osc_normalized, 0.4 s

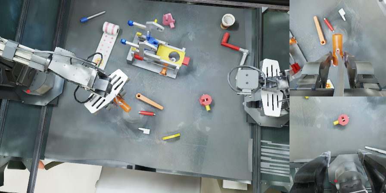R -34 -278 247, -1 25 -97, 100 0 -1, 49. L -78 118 164, -5 -20 -98, -78 62 -9, 22. Camera -196 22 919, 19 1 -98, 9 -100 1

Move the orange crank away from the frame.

[0.001, 0.001, 0.000, 0.000, -0.002, 0.000, -0.66, -0.231, -0.002, -0.181, 0.101, -0.016, -0.051, 1.00]
